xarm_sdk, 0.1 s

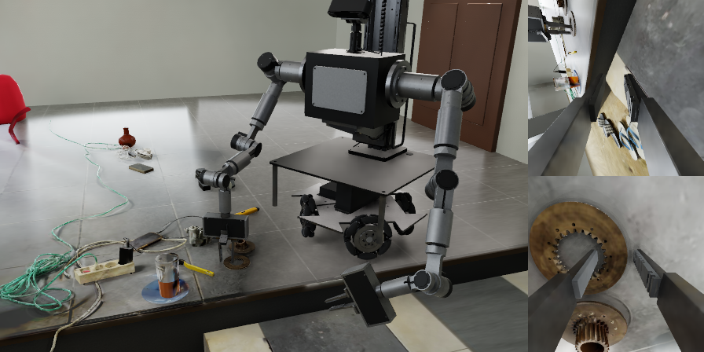R 487 -243 18, 0 0 -100, 54 -84 0, 38. L 545 260 85, 7 -82 -57, -4 57 -82, 19. Base. Camera 1553 907 914, -70 -63 -34, -67 74 0
right.set_servo_cartesian([486.9, -242.8, 17.8, -180.0, 0.0, 32.7])
right.set_gripper_position(349)
left.set_servo_cartesian([545.2, 259.9, 84.8, -125.0, 0.3, -175.2])
left.set_gripper_position(179)
base.move(0.0, 0.0, 0.0)

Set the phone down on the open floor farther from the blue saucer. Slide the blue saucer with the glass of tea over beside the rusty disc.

right.set_servo_cartesian([488.7, -240.4, 27.9, -180.0, -0.3, 33.0])
right.set_gripper_position(365)
left.set_servo_cartesian([545.1, 259.9, 84.8, -125.0, 0.4, -175.2])
left.set_gripper_position(175)
